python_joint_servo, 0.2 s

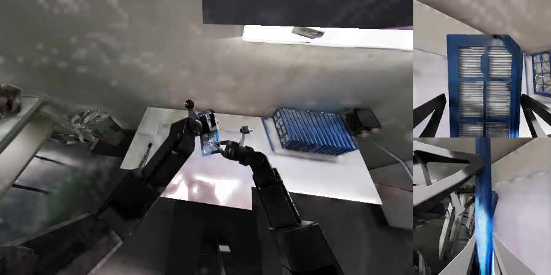R joints 8 2 14 -98 -59 6 47, 448 5 144, 49 81 -32, 23 -48 -85, 17. L joints 11 -11 -34 104 41 44 -55, 529 54 153, 54 -39 -75, 6 -87 50, 98. Torso joints 30. Base. Camera 218 26 634, 47 5 -88, 4 -100 -3
right.servo_j([0.148, 0.042, 0.246, -1.712, -1.028, 0.113, 0.824])
right.gripper.move(0.017)
left.servo_j([0.199, -0.191, -0.591, 1.820, 0.716, 0.765, -0.959])
left.gripper.move(0.098)
torso.move(0.030)
base.move(0.000, 0.000, 0.000)

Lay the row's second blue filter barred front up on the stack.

right.servo_j([0.148, 0.042, 0.246, -1.712, -1.028, 0.112, 0.828])
right.gripper.move(0.000)
left.servo_j([0.199, -0.191, -0.591, 1.819, 0.724, 0.763, -0.962])
left.gripper.move(0.072)
